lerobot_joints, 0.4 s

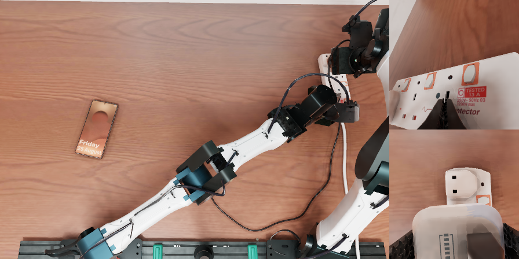R joints -16 119 98 -42 -10 -18, 492 -370 110, 46 3 -89, 7 -100 0, 65. L joints -58 172 152 -3 -1 45, 424 -374 38, 52 -75 -40, -74 -16 -66, 0. Camera 31 35 888, 32 -1 -95, 1 -100 1
{"right_j1.pos": -16.2, "right_j2.pos": 119.4, "right_j3.pos": 97.6, "right_j4.pos": -42.1, "right_j5.pos": -10.1, "right_j6.pos": -18.3, "right_grip.pos": 68, "left_j1.pos": -57.5, "left_j2.pos": 171.8, "left_j3.pos": 151.7, "left_j4.pos": -2.6, "left_j5.pos": -0.8, "left_j6.pos": 45.3, "left_grip.pos": 0}

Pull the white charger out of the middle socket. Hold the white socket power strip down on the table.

{"right_j1.pos": -16.2, "right_j2.pos": 120.1, "right_j3.pos": 96.9, "right_j4.pos": -42.4, "right_j5.pos": -9.5, "right_j6.pos": -18.2, "right_grip.pos": 62, "left_j1.pos": -57.5, "left_j2.pos": 170.7, "left_j3.pos": 150.7, "left_j4.pos": -1.6, "left_j5.pos": -0.8, "left_j6.pos": 45.2, "left_grip.pos": 0}
